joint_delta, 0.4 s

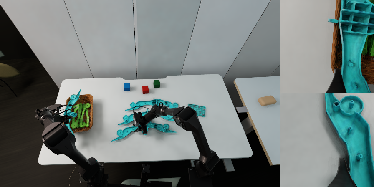R joints 34 133 -78 63 41 -113, 283 74 26, -17 64 -75, 98 18 -7, 46. L joints 44 105 -70 -14 51 39, 299 536 142, 19 -1 -98, 19 -98 4, 53. Camera -147 49 1095, 56 -2 -83, -6 -100 -2

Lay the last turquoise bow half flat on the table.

R500500500500500500499 L499522510491473517499
